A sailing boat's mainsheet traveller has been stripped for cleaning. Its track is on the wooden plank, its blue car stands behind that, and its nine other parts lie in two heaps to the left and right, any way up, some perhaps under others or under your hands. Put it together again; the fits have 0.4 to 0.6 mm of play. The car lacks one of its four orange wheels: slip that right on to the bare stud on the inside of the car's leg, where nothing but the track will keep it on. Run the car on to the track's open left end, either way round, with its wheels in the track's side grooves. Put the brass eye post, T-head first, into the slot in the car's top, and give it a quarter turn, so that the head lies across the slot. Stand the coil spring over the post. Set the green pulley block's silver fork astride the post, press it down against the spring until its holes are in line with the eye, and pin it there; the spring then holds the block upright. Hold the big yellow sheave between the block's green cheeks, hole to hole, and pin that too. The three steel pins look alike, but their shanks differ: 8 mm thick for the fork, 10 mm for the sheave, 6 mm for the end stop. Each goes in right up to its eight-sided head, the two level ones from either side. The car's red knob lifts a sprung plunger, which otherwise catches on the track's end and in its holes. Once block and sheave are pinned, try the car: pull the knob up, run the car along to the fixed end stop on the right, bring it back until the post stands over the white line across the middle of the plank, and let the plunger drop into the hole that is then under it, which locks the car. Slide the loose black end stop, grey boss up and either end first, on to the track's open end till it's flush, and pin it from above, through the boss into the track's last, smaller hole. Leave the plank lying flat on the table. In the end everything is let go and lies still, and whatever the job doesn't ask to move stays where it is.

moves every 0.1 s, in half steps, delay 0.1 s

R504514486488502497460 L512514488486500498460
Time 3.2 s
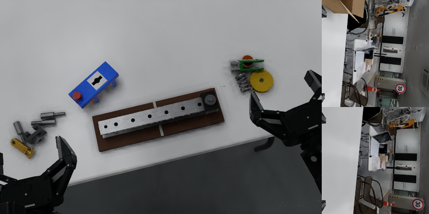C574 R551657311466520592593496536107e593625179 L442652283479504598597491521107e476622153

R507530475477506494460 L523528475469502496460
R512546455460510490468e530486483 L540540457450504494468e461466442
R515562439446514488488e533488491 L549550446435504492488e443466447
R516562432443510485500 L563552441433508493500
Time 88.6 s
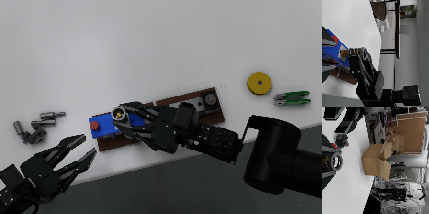C574 R477680297407517531532500595029e589623247 L463682282575517564564501424031e429620190

R501512498
R500514500
R500512500
R500512500
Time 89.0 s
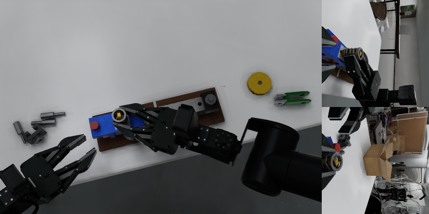C574 R477682296407517531532500595029e586624246 L463682282575517564564501424031e429620190

R500514500
R501514498
R500508500
hold
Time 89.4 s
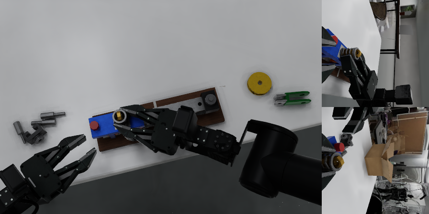C574 R477684297407517531532500595029e584625245 L463682282575517564564501424031e428619190

hold
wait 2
R503502499499500497514 L491504509497506512500
R503502499499500497514 L482510520491512524500
R502502501501502498512 L462512540483520541500
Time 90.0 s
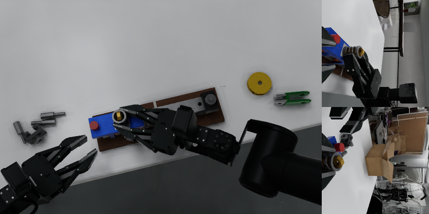C574 R477684296407518531531500595038e585625245 L462684284576526559561503421031e426617192

L453516549477528553500
R500470500 L446510559480530557500
R500444500 L450508561480530557500
R546438506489514490500 L453510560478530556500
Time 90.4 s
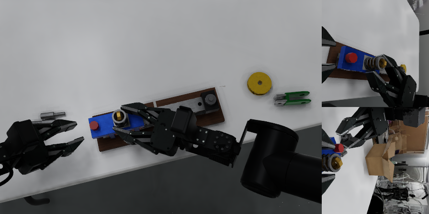C574 R477679296407519532533500595042e593622246 L452691292568565535540507409031e418609203

R592450510476530480500 L454508562478530556500
R623470506472538474500 L461508559481526551500
R627484506471540473500 L468506556484524543500
R629494502467540471500 L477506540488518532500
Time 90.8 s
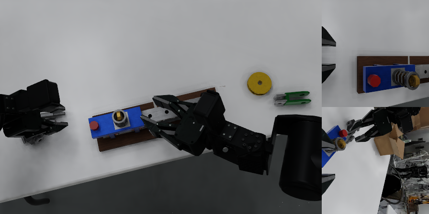C574 R500675299424543549558511581042e614614247 L443694301542590510518502402031e420605218

R632496506467542471500e576460474 L486502531492512523500
R632492506470542470500e564464472 L492500516497506512500
R634496507470544470500 L498498508
R631494508470542470500
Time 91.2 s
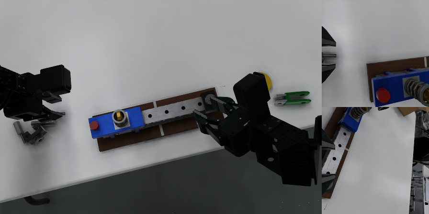C574 R528676300454570554583513554042e628606244 L441694305534594505513501401031e423604226

R633494509470542470500
R620492512472538474500
R607492512476532476500
R578492512484524482500
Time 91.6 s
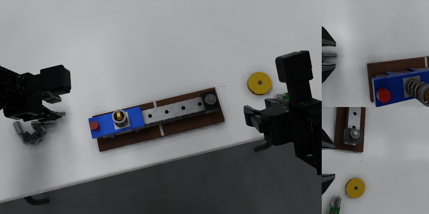C574 R553676300484588544596504526042e634599243 L441695305534594505513500401031e423604226

R556494513491516487500e506494496
R530496507497508492500e503500495
R510498502
hold
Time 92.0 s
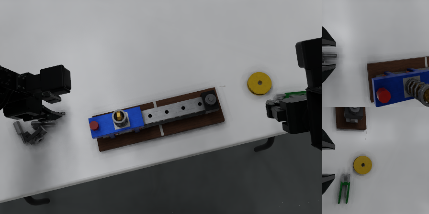C574 R560676302492591542598500519042e636598243 L441695305534594505513501401031e423604226

hold
hold
L503514499500500500488
L503526497500500500488
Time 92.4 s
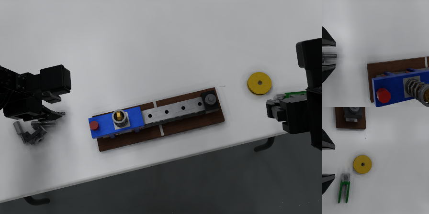C574 R560675302493590542598500519042e636598243 L440695305533594505513501401028e425604227

L510538498498500499492
L512544499
L512536499
L509526500
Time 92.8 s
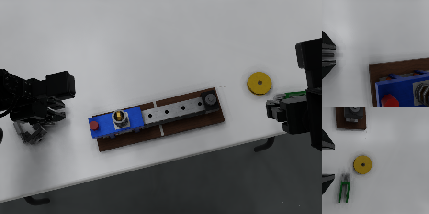C574 R560675301493590542598499519042e636598243 L441703305534594505514500401020e429606230

L505512503
L505504503
L504500502
hold
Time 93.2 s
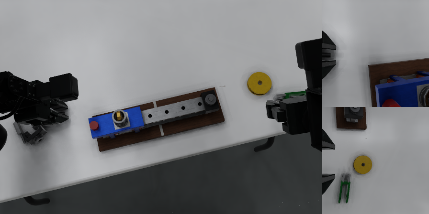C574 R560675301493590542598499519042e636598243 L442705305533594505514500401020e431607231

hold
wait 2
L503500499501502498481
L503500499500502500481
L498500499500500500491
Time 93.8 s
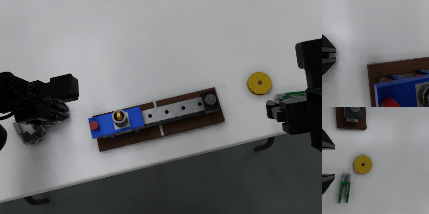C574 R560675301493590542598499519042e636598243 L442705305534594505513500401008e431607231

L500500500500500500494
L498500499500500500494
L500500500500500500493
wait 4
L500472500
L500444500
L507444514500474500493
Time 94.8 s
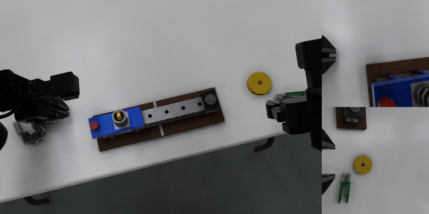C574 R560675301493590542598499519042e636598243 L443699305534594505513500401008e429607229

L518460528500446500493
L535480534503438497493
L538494537503434497493
L542502537499432497493
